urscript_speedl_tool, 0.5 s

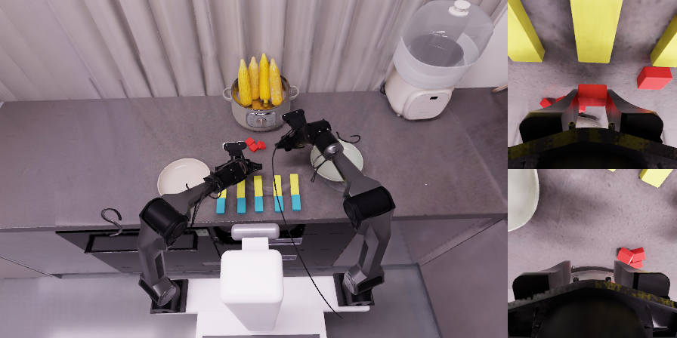R 114 796 645, -22 84 50, -93 -1 -37, 52. L -74 870 595, 1 77 64, -100 4 -3, 29. Camera 913, -2 83 56, 100 3 0

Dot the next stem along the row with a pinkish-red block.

speedl(in_tool([-0.140, 0.128, 0.146, -0.29, -0.26, -0.45]), a=5) # right
rq_move(104) # right
speedl(in_tool([0.027, 0.005, 0.036, -0.02, 0.01, 0.00]), a=5) # left
rq_move(126) # left
